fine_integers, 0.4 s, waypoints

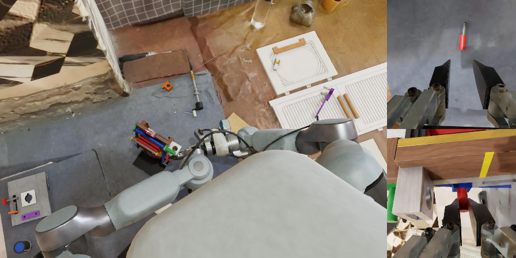R 314 -19 160, 29 96 2, -2 3 -100, 11. L 151 -58 106, -16 -3 -99, 40 91 -9, 25. Camera 98 18 1202, 25 -15 -96, -52 -85 0
31375,-1940,15977,-15320,2439,-2092,1143,15053,-5768,10627,-6212,-29219,942,2495

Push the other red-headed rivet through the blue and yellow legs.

31353,-1929,15978,-15318,2436,-2082,0,14302,-6322,8685,-8124,-29253,-344,2593
